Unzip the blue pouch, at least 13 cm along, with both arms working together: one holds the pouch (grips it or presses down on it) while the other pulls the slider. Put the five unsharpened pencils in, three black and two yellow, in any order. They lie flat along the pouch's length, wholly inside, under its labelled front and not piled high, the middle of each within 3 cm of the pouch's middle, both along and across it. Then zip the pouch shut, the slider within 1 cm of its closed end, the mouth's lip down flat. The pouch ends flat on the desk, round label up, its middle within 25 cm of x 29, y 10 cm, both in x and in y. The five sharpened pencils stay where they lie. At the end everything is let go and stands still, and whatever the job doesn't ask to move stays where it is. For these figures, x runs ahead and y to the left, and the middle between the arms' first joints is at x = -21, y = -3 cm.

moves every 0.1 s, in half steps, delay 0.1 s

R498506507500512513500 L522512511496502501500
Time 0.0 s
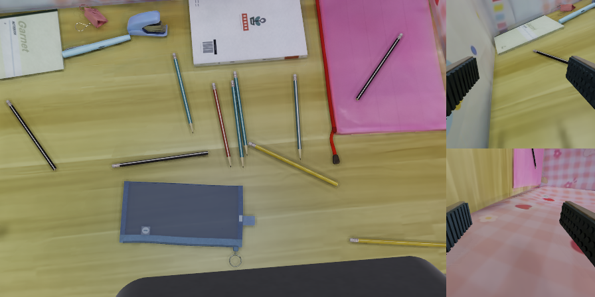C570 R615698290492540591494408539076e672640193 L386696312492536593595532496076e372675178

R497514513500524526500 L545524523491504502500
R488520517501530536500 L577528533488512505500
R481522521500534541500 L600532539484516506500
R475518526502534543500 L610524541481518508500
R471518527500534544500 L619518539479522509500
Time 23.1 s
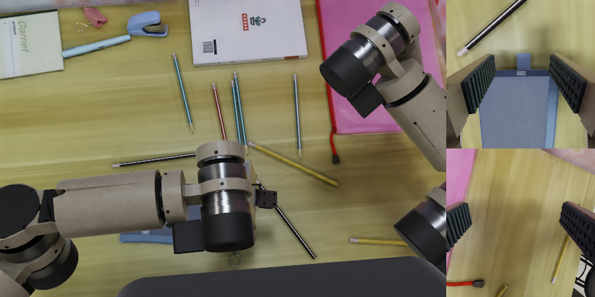C570 R587700323542589484529470409076e584658289 L512714294517599499496500400051e438643276

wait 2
L499508498500500500474
L499516498500500500474
L499522498500500500483
L499524498
L499522498e497494505
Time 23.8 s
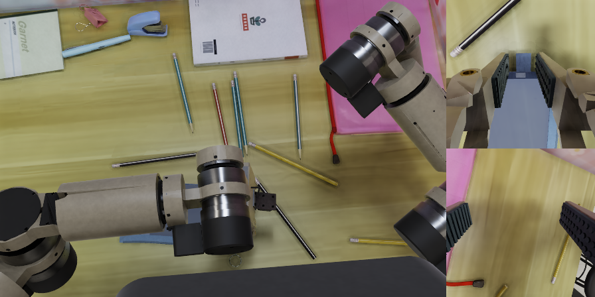C570 R587700323542589484529470409076e584658289 L512717294517599500496500400025e437644276

L500520500e497490505
L497514505
L497510500
L499508498
L500506500
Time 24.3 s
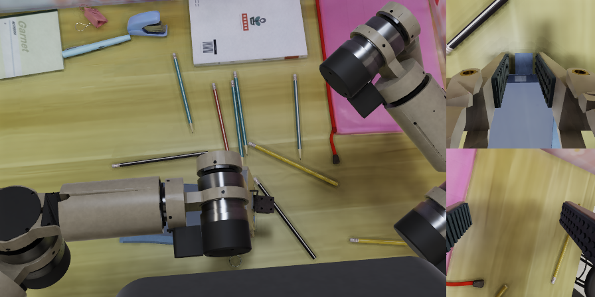C570 R587700323542589484529470409076e584658289 L511722294517599500496500400025e436644276

L493504501500500503500
L484502500e492486512
L480500501501500504500e489484515
L475500505502500506500
L480500501499500506500
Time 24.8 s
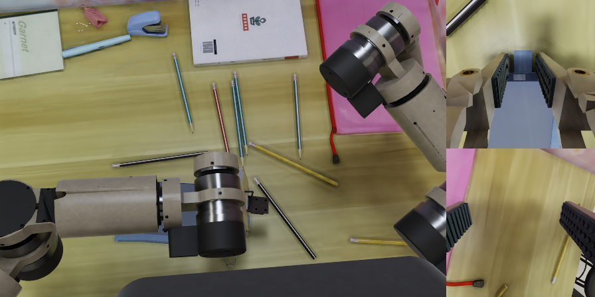C570 R587700323542589484529470409076e584658289 L508722294514599500496500400025e435642278

L480500501499500506500
L484500503501500504500
L488500502
L496500501
L501502502e505486503
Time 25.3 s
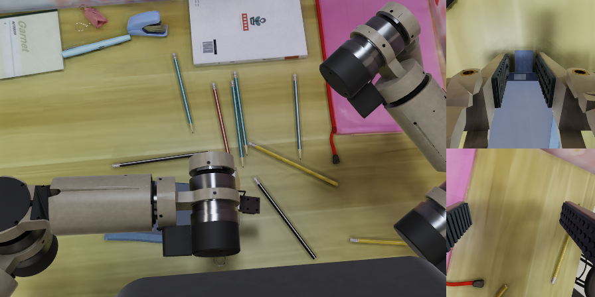C570 R587700323542589484529470409076e584658289 L504722294511599500496500400025e434642279

L502500499501500502475e505486503
L498500501501500502475
L500500503500500500484
L500500500500500500484
L500498500500500500484
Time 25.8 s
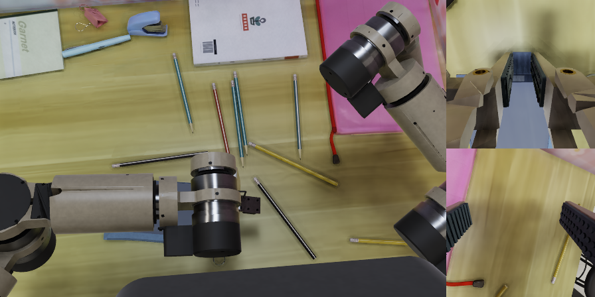C570 R587700323542589484529470409076e584658289 L504722294510600500497500400016e434640279

hold
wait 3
R473500496499502508500 L500482500496500501490
R448502491501506517500 L500466500492500499490
R420504486503508526500 L498470504492492499490
R447502492503504516500 L497486505496492501490
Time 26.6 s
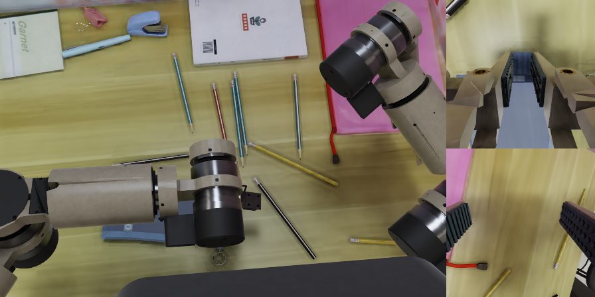C570 R579700322533593484529474408076e581658288 L504718294510599496498496400016e434638280

R489500499
Re509500505
Re509500505
hold
hold
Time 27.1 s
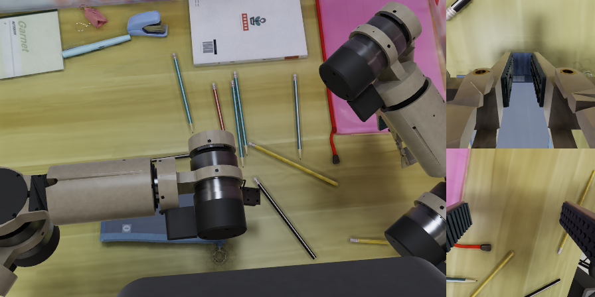C570 R575701321529595485529476407076e580658287 L503717295510599495500495400016e435637280

hold
hold
hold
hold
hold
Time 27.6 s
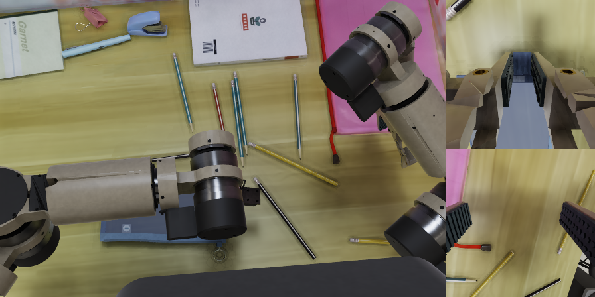C570 R575701321529595485529476407076e580658287 L503717295510599495500495400016e435637280

hold
hold
hold
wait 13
R479504481500506516473 L491494505496486498490
R457510461501510530473 L482490513492470499490
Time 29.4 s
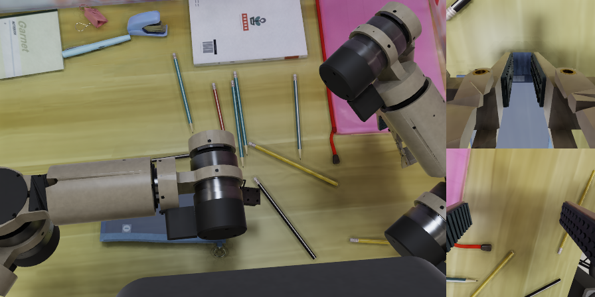C570 R574701320526595485529477407073e580659286 L503717295510599495502494400016e434637280

R432514447503514541481 L474490519489462499490
R418516436504518551500 L471490521489458496490
R404514447501518548500 L468492527489458496490
R397508461502516543500e499538454 L466494531489458496490
R390504477501510536500e500522472 L462496529489458493490
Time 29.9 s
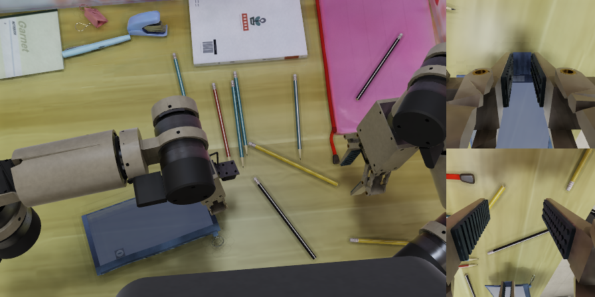C570 R551704307482598487521491403050e584670278 L495714301516598489539484409016e424638283

R390502493500508526500 L459498526489458493490
R383498501501508523500 L455498527491458495490e435508510
R379496507502508524500 L454496526491458492490e429510505
R380494509500508526500e488496495 L448496525491458492490
R381494508500508526500e494496499 L448498522492458494490
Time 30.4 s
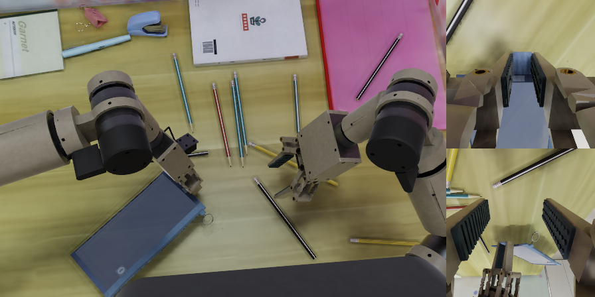C570 R518703307455589491514497401050e579672272 L483713308527595489571472435016e407641286

R397496510501508520500 L463500512495470494490
R407498507500506518500 L474500506496482495490
R434498505500504513500 L487500503499492498490
R463498499501502507500e512498511
R483498501e518500516
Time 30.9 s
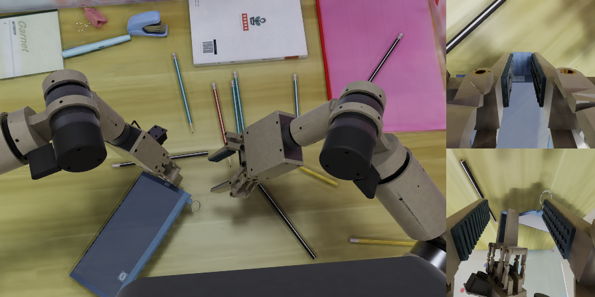C570 R493702309440580495508500400050e576671270 L476712311533594492581467451016e396645284

R501504502
hold
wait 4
Le511526488
Le523550478
L503500497e531554474
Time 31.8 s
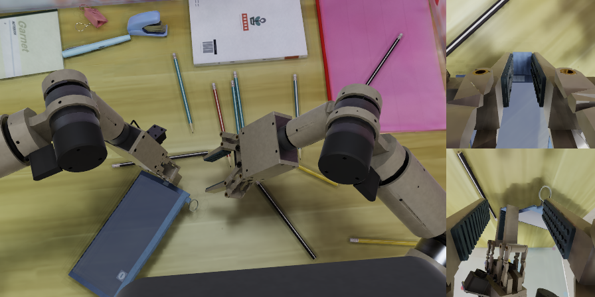C570 R492702309439579496507500400050e578671272 L476712311533594492581468451016e398648283

Le538556471
L499506496e547558466
L495508494e556560461
L492508494e562558456
L492510491496496501490e571556454
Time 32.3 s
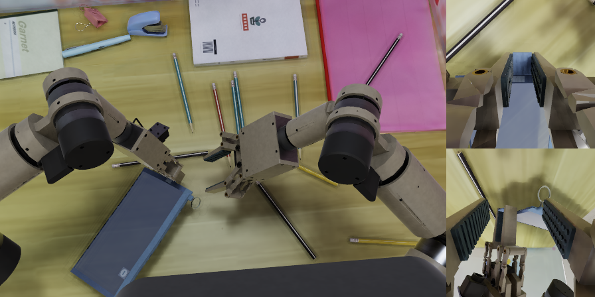C570 R492702309439579496507500400050e578671272 L477711312534594493580468450017e406658277

L493510488494496502490
L491512486493498501490
L489508493
L493506495
L493504501
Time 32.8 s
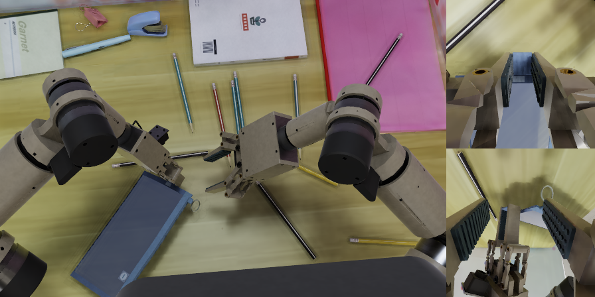C570 R492702309439579496507500400050e578671272 L477712310534594491580466451016e412663273

L493502504
L497502503
hold
hold
hold
